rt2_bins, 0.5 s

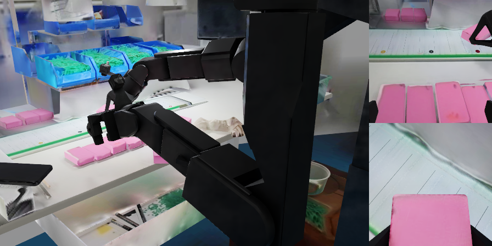R 639 81 32, 51 37 -78, 59 -81 0, 67. L 439 214 80, 94 -4 -35, -3 -100 2, 99. Camera -278 641 405, 68 -64 -37, -68 -73 1

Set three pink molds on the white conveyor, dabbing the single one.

0 128 130 119 128 127 129 188 128 128 128 128 128 128 2
